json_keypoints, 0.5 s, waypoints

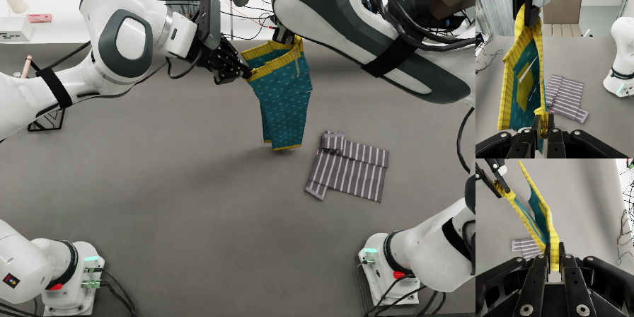R 418 -140 579, 22 -16 -96, 86 -44 27, 12. L 398 -44 488, 0 -79 -61, -100 0 1, 12. Camera -66 -7 1043, 39 -2 -92, -3 -100 1
{"right": {"points": [390.8, -120.1, 694.6, 404.0, -132.6, 574.9, 431.3, -146.5, 583.6]}, "left": {"points": [398.3, 51.6, 560.9, 381.7, -43.7, 488.1, 414.2, -43.6, 487.8]}}

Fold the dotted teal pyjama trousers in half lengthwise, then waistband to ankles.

{"right": {"points": [390.9, -120.2, 694.6, 409.0, -135.1, 576.5, 426.4, -144.0, 582.0]}, "left": {"points": [396.7, 53.5, 561.8, 386.6, -41.5, 488.5, 406.6, -41.4, 488.4]}}
